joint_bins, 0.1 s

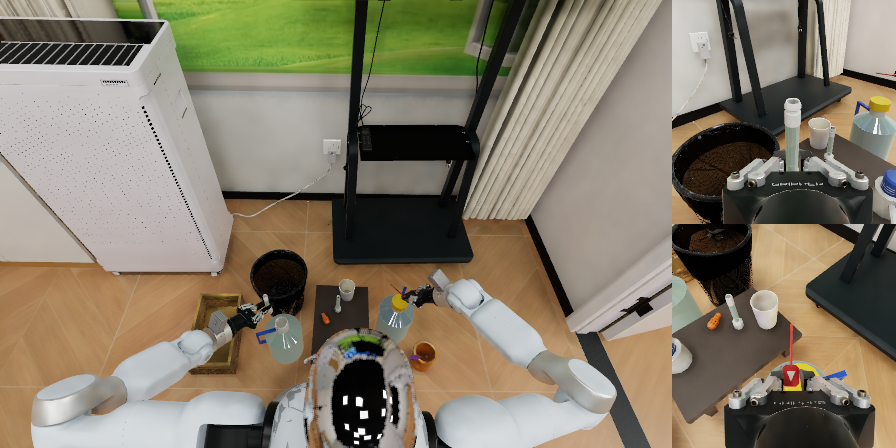R joints -18 26 -39 94 50 -34 -23, 521 -225 362, 38 44 -81, 76 -65 0, 20. L joints 46 -7 36 -103 -62 -19 9, 455 262 391, 70 -58 -42, -64 -77 -1, 15. Camera -104 36 1549, 63 0 -78, 4 -100 2

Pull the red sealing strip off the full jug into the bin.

128 138 128 126 130 131 135 19 128 128 128 128 128 128 128 0
